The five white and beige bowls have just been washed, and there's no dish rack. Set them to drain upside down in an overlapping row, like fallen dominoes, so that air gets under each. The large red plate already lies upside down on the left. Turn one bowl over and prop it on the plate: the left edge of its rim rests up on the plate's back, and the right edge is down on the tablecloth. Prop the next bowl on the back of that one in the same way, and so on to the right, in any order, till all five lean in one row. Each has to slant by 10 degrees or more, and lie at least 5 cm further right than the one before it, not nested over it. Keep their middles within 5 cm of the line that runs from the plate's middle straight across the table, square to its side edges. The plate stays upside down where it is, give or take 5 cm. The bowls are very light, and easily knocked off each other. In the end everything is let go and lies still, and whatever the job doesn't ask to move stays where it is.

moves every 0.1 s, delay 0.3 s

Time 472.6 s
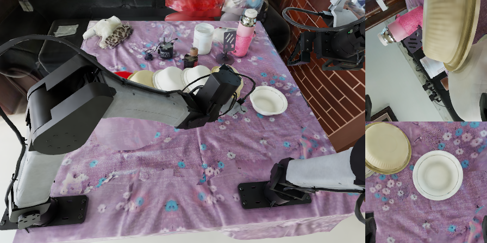C556 R586580349488589543599514497098 L534604367528528592452587488097

R503517496500510515500 L469454519496495486500
R500512497500507512500 L476455516498496487500
R499511498501508512500 L476453514498496485500
R501512498502509513500 L473455513497496486500
R502516496501511515500 L467455516496494485500
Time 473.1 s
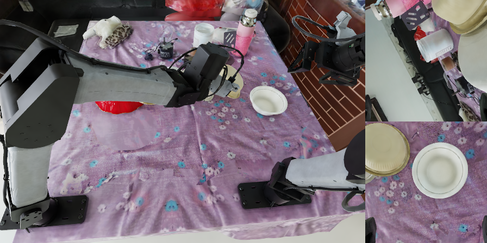C556 R589587347481588544595528485098 L523595376523532592461590478097

R500510497501508512500 L474456513499495486500
R499509497501508512500 L473456511499495485500
R500510497502509512500 L470460509497495485500
R501514495501510514500 L463459511496494484500
R499509496501507511500 L472459509499495485500
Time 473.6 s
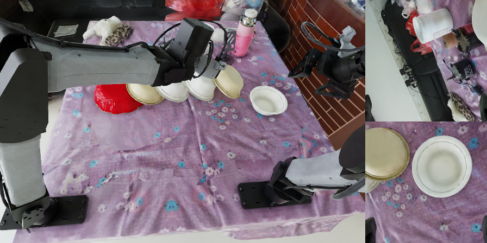C556 R591592346475585546588540475098 L512591381518537591469590470097

R499508497502508512500 L472458507500494485500
R500509497503509513500 L469462505498494485500
R501512495502511515500 L461463506497493485500
R499508497502508512500 L470462505499494486500
R498507497503508512500 L470461503500494485500
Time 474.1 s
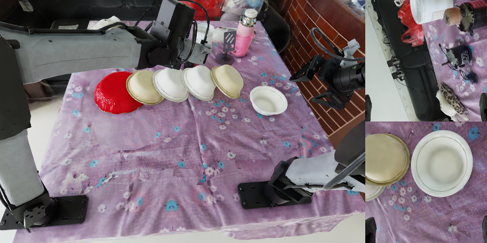C556 R593598344469581549579551465098 L500587386513543589479589460097

R499508497504509512500 L468463500499493484500
R500511495503511514500 L460464501497492484500
R498506497503508511500 L469465501499493486500
R498505497504508512500 L470465499500493485500
R499505497504509513500 L468467495499492485500
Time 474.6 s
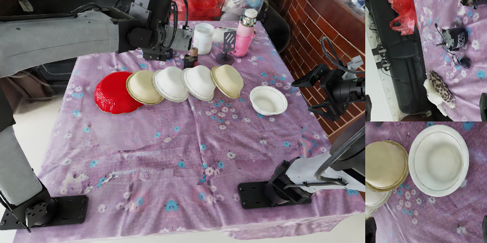C556 R594603342465576554566561456098 L484583389507550586493587451097

R499508495504511514500 L459468494498491484500
R498505497504508511500 L469467496501492486500
R497505498504508512500 L470467493501492485500
R498506498505509512500 L468471490499492485500
R498509497505511514500 L461472489498490484500
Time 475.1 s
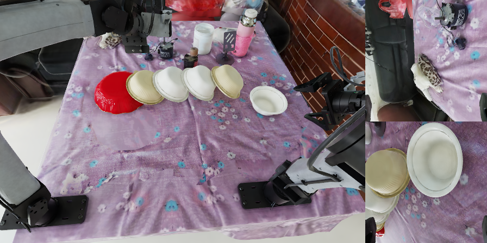C556 R595607340462570560551570450098 L469580391502554584509583446097

R493512501505511515500 L457471488498488483500
R489513506505510515500 L459472485498488482500
R487512508504509515500 L464473485499488483500
R488506505502506512500 L465478482499488483500
R489501502501504510500 L466484479498488484500
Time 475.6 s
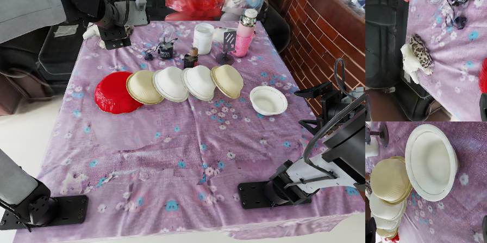C556 R596613341463561569534579449098 L452578388496563577529575440097

R492498502502502506500 L468489478497488485500
R498495503503501503500 L468494475495487485500
R503492505503501501500 L467498472494486484500
R505491505503501501500 L471498475496488485500
R505491505503501500500 L472495473497487484500
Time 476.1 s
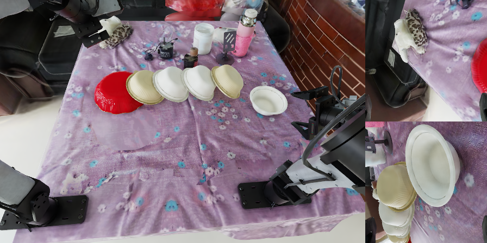C556 R594615341462558572525581447098 L438576383493568573548566442097

R505491506504500500500 L472496469496486484500
R504491505503500500500 L477496472497488486500
R504491505503500500500 L478495471498486485500
R504492505503500500500 L477497466497485484500
R503493505503500500500 L482498471497487486500
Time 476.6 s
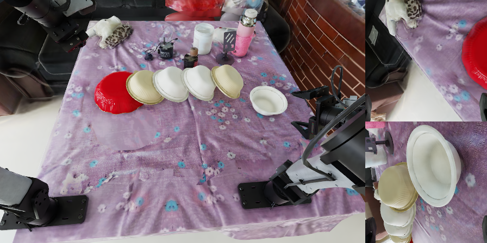C556 R595615342462558572524581447098 L424577374490575565567553449097

R503493505503500500500 L482496469498486485500
R503493504503500500500 L482498466497484484500
R503493504503499500500 L486498471498487487500
R503493504503499500500 L487497470499486486500
R503493504503500500500 L486499464498484484500
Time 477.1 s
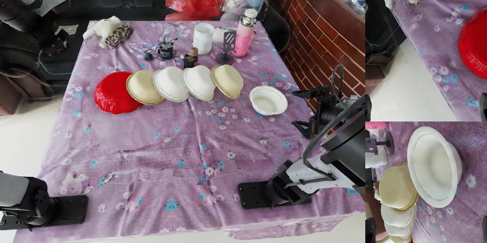C556 R595614342462558572524581447098 L414578364490581558583539460097

R502492504503500500500 L483500457497480482500
R502492504503500500500 L486496457498479482500
R502492504503500500500 L490489460500480482500
R502492504503499500500 L493484465501481483500
R502492504503499499500 L497483475503485486500
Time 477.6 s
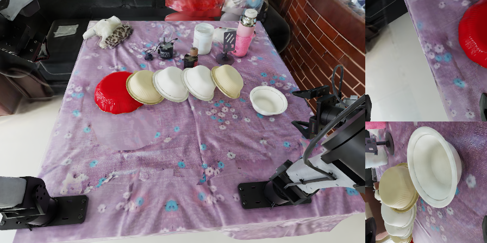C556 R595614342462558572524581447098 L405578352490585551595523480097

R502492504503499500500 L500478482504488489500
R502492504503500500500 L501476484504490490500
R502492504503500500500 L501476485504491492500
R502493504503500500500 L501478487504492493500
R502493504503499500500 L502481488503494494500
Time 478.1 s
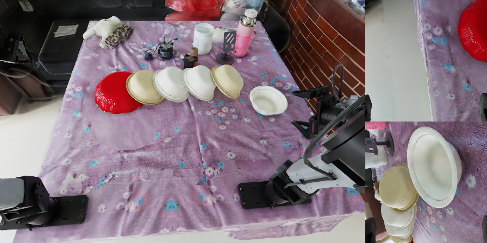C556 R595614342462558572524581447098 L402575342493588546600508499097

R502493504503499500500 L502484490503495494500
R502493504503499500500 L503486491502495495500
R502492504503500500500 L503487491502495495500
R502492504503500500500 L502489493502496496500
R502493504503500500500 L502491496502498498500
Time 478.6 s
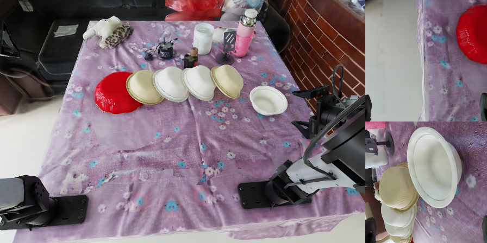C556 R595614342462558572524581447098 L401570338495588546600502507097

R502493504503499500500 L503492499502500499500
R502492504503499500500 L504494499
R502492504503500500500 L504494498
R502492504503500500500 L504495497
R502493504503500500500 L504495497
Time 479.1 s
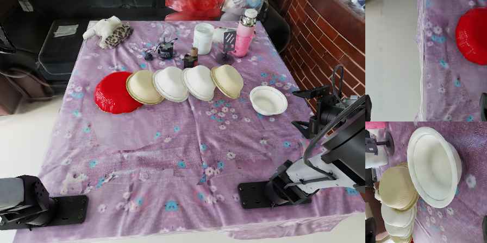C556 R595614342462558572524581447098 L400568338495588547600501509097

R502493504503499499500 L504495497
R502493504503499500500 L503495497
R502493504503499500500 L503494497
R502493504503500500500 L504495497
R502493504503500500500 L504495497
R502493504503499500500 L504495496
R502493504503499500500 L503495496
R502493504503499499500 L503495496
R502493504503500500500 L504495497
R497506507501499500500 L504495497
R491520511498499501500 L504495497
R486527508495499504500 L504495496
R484528508493501506500 L504495497
R488523513495501504500 L504495497
R491515509496502504500 L504495496
R490515507495502506500 L504495496
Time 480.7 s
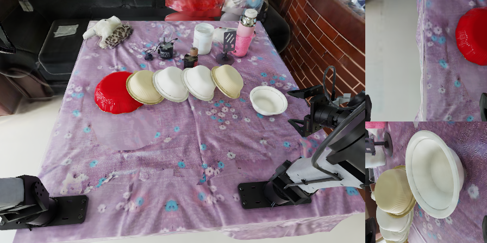C556 R594620346462558572528581449098 L400568338495588547600501509097

R491513508497502504500 L503495496
R491511506497501504500 L503495496
R491511502497502504500 L504495497
R492510503498501503500 L504495497
R498503505500501503500 L504495497
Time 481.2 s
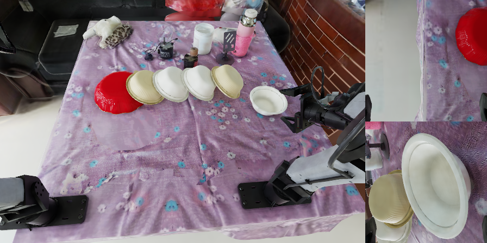C556 R591623352462558572527581449098 L400568338495588547600501509097

R503496506501501502500 L504495497
R504495505 L504495497
R503494505 L504495497
R503494505 L503495497
R503494505 L503495497
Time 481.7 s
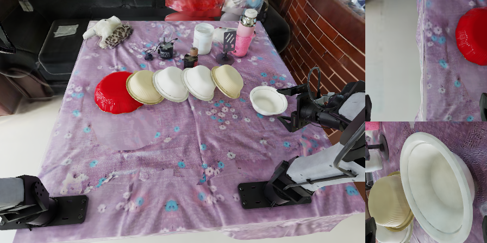C556 R591624353462558572525582448098 L400568338495588547600501509097

R503494505 L502496497
R502494505 L502496497
R502494505 L502496497
R502495504 L502496498
R501495504 L502496498
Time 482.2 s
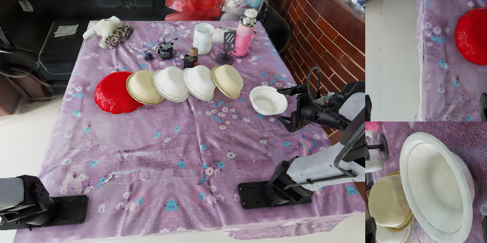C556 R591624354462558572525582448098 L401568338495588547600501509097

R501495504 L502496498
R501495504 L502497498
R501495504 L502497498
R502495504 L502497498
R502495504 L502497497
R501495504 L501497497
R501496503 L501497498
R501496503 L501497498
R501496503 L502497498
R501496503 L502497498
R501496503 L501497498
R501496503502500500460 L501497498
R501496503502500500460 L501497498
R500496503501500501460 L501497498
R500496502501500501460 L501497498
R500496503501500500460 L502497498
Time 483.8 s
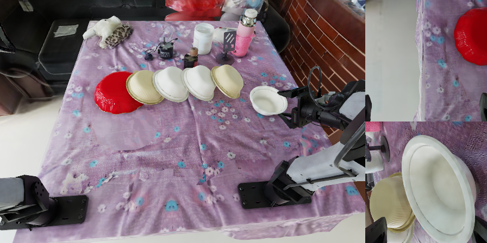C556 R591624354463557573525582448059 L401567337495588547600500510098

R500496503501499500471 L502497498
R501496502502500500487 L501497498
R501496502 L501498498
R501497502 L501498498
R500497502 L501498498
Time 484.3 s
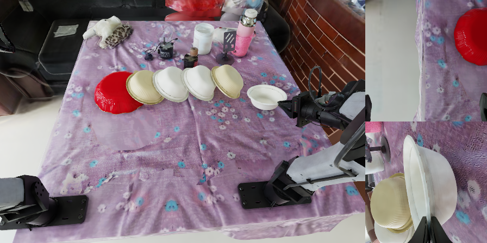C556 R591623354463557573524582448004 L401567337495588547600500510098

R498486505502496493496 L501498498
R496475507503492485496 L501498498
R498470511505490478496 L501498498
R502472514508488473496 L501498499
R503481512506489472496
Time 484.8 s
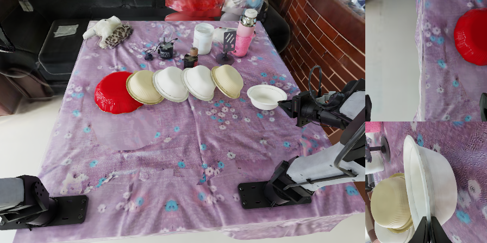C556 R590622354462559571527581447004 L401567337495588548600500510098

R502486510505489472496
R503485511506489471496
R504484512507489471496
R504485512507490471496
R504484513507490471496
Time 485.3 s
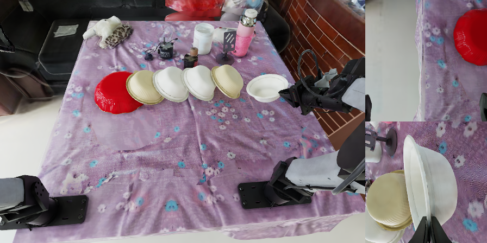C556 R589614359470564571558571460004 L401567337495588548600500509098

R504483514508490470496
R504481514508490470496
R504481513508490470496
R504481514508490470496
R503481514508490470496
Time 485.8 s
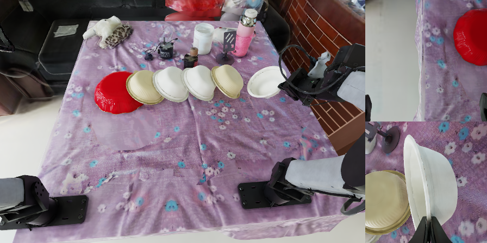C556 R588611363481568571583550474004 L401567337495588548600500509098

R503481513508491470496
R502486510507491471496
R501492507505491471496
R500497506504492472496
R499500505504492471496
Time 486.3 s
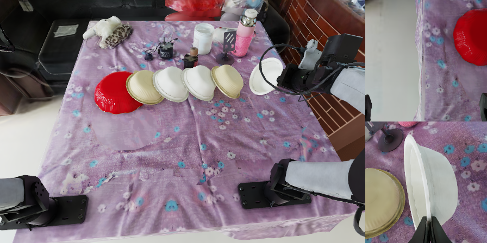C556 R587607368493566575597521490004 L401566337495588548600500509098

R499505504503493472496
R499509503501493472496
R499509504501494471496
R498510504501494471496
R498513503501495470496
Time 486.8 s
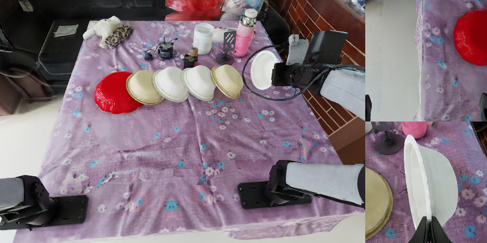C556 R584605372503560580599489504004 L401566337495588548600500509098

R498514502501495470496
R497514501501496470496
R497514500501497470496
R496514497501498470496
R496515495501499469496
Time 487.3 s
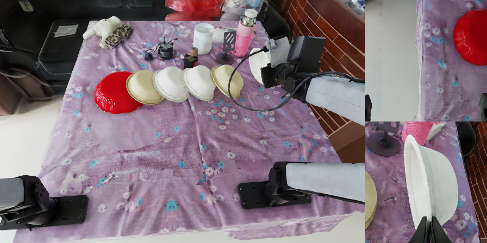C556 R580605377514550586589455512004 L401566337495588548600500509098

R495518492501500469496
R496520490501501469496
R497526485500503469496
R498529482499504470496
R502534480497505475496
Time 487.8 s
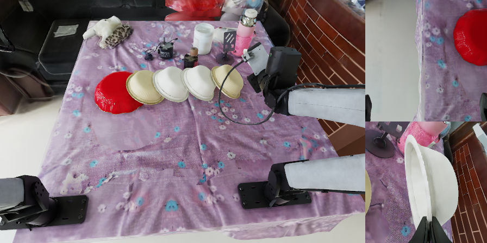C556 R573607378523534591567427510004 L401566337495588548600500509098

R507533480496506480496
R508530482496505485496
R507523486496504489496
R506517488496504492496
R505512490497503494496
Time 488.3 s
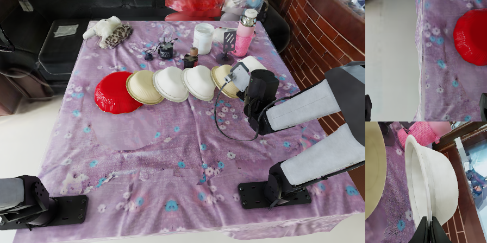C556 R571616375531522592546412506004 L401566337495588548600500509098

R504502497500503498496
R503496504502502500496
R502494504502502500496
R502495504
R501496503
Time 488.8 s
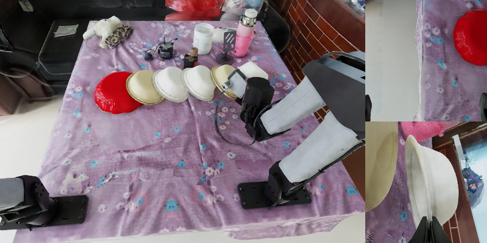C556 R571619373533522592542409506004 L401566337495588548600500509098

R501497502
R501497502
R501497502
R502497502
R502498501
R502499501
R502499501
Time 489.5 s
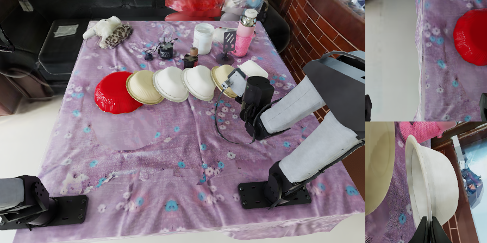C556 R571618374533521592542410505004 L401566337495588548600500509098

R502498501
R502498501
R502498501
R501507495499501499496
R501514490498501499496
R503521486496501498496
R503521485495501497496
R503518487496501498496
R503514489497502498496
R503513489497502498496
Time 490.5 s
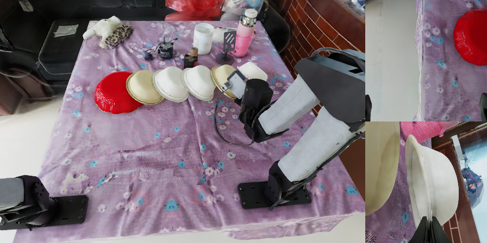C556 R571621373534522592542409506004 L401566337495588548600500509098

R503512489498502499496
R502505497500501500496
R501500504501501501497
R501499503501501501540
R500499503501501501540
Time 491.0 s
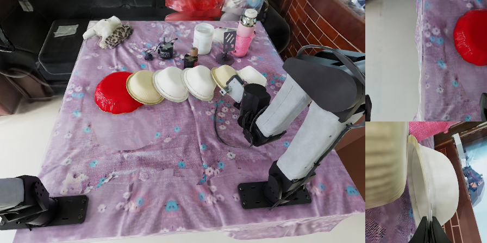C556 R571623372534521592542409505004 L401566337495588548600500509098

R500501501500500501533
R501501501500500501510
R500501500500500501505
hold
hold
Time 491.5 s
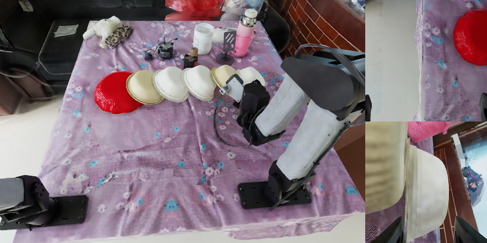C556 R571623373534520592542409504051 L401566337495588548600500509098

hold
hold
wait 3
R500502491499501499500
R500503481497501498500
R499501475497501498500
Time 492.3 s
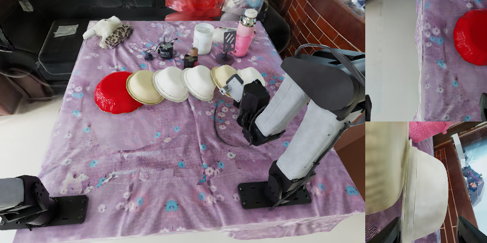C556 R571623373534520592542410504051 L401566337495588548600500509098

R498496472
R498481480502503500500
R500472484502504501500
R509462491504507503500
R516457497506510505500
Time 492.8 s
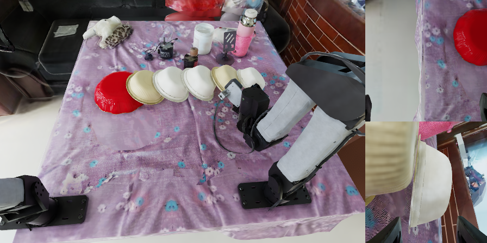C556 R569623366534524591540409509051 L401566337495588548600500509098

R521457502505510506500
R525458502504510507500
R531458498504511508500
R532457495504510509500
R536455490504511510500
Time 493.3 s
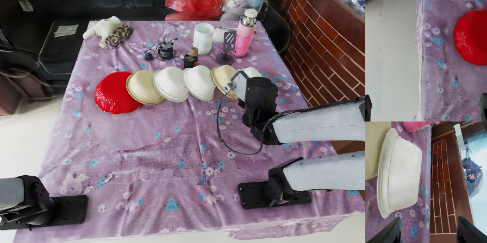C556 R575611364542527586543410508051 L401566337495588548600500509098

R538454486504511511500
R524467493505507508500
R508481501506502505500
R499495503502499502500
R499498502
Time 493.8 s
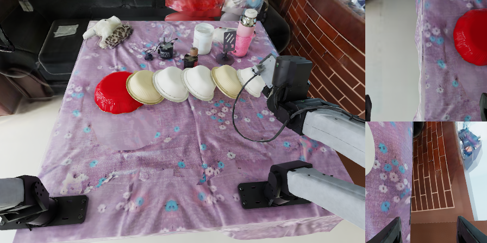C556 R591597359554533578552415499051 L401566337495588548600500509098

R500496501
R500496501
R500495501
R501495501
R501495501
R500495501
R501495500
R501495500
R501495501
R501495500
R501495500
R501495500
R501495500
R501495500
R501495500
R500495501
R500495501
R500496501
R500496500
R500497500
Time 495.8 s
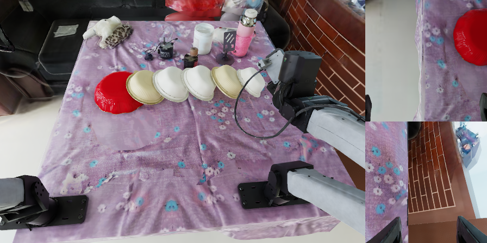C556 R590597359552533578554416500051 L401566337495588548600500509098

R500496501
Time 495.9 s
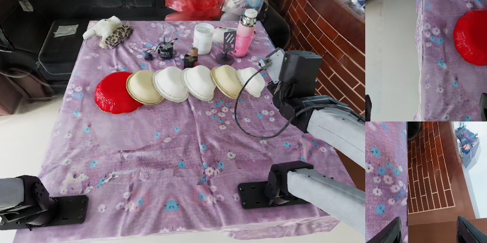C556 R590597359552533579554416499051 L401566337495588548600500509098

done
